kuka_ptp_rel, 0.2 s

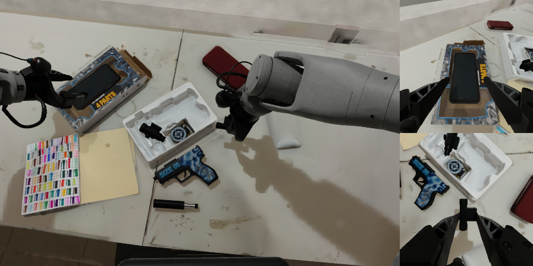R joints 6 -51 -31 -98 61 42 27, 414 -81 76, 6 25 -97, 98 -20 0, 37. L joints 45 -30 -35 -62 -39 19 -51, 530 347 81, 44 -49 -75, -72 -70 4, 82. Camera 107 0 806, 36 0 -93, 0 -100 0

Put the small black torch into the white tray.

R: PTP_REL {A1 -1.75, A2 -4.43, A3 1.39, A4 3.94, A5 5.34, A6 1.71, A7 -4.57}
R: GRIP(18.5)
L: GRIP(82.2)
